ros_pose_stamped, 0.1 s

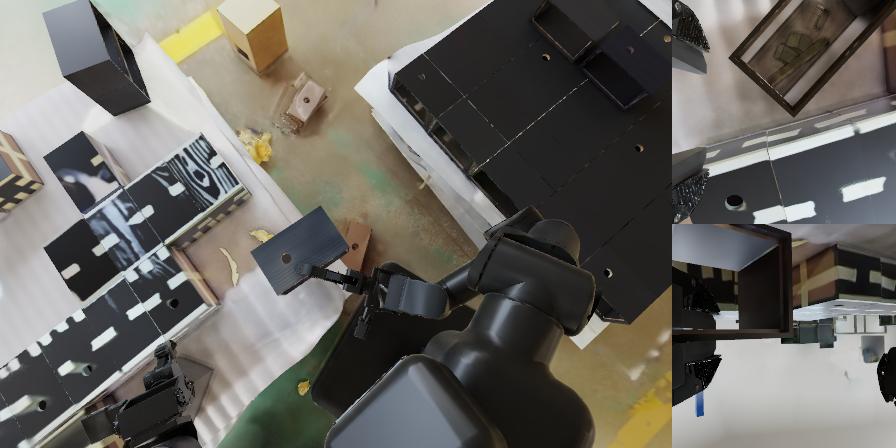R 329 -83 177, 96 29 -3, 3 0 100, 10. L 449 254 198, 25 5 -97, 80 -58 18, 66. Camera 227 -84 1056, 10 -16 -98, -86 -51 0
right_pose: {position: {x: 0.3286, y: -0.0826, z: 0.1768}, orientation: {x: 0.427, y: 0.575, z: 0.562, w: 0.413}}
right_gripper: {position: 0.0098}
left_pose: {position: {x: 0.4487, y: 0.2541, z: 0.1983}, orientation: {x: 0.880, y: 0.457, z: 0.122, w: 0.037}}
left_gripper: {position: 0.0660}

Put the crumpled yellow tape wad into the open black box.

right_pose: {position: {x: 0.3257, y: -0.1476, z: 0.1868}, orientation: {x: 0.460, y: 0.537, z: 0.539, w: 0.458}}
right_gripper: {position: 0.0000}
left_pose: {position: {x: 0.4413, y: 0.2054, z: 0.1929}, orientation: {x: 0.913, y: 0.370, z: 0.167, w: 0.048}}
left_gripper: {position: 0.0656}
